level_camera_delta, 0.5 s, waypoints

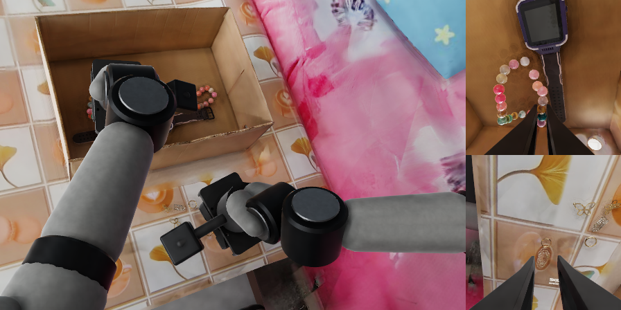R 176 593 131, 1 100 -2, -53 2 85, 24. L -3 576 290, -6 99 16, 17 17 -97, 9. Camera 629, 30 88 38, 95 -32 0

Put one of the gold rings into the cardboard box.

R498510498500500500501 L505508504500500500513
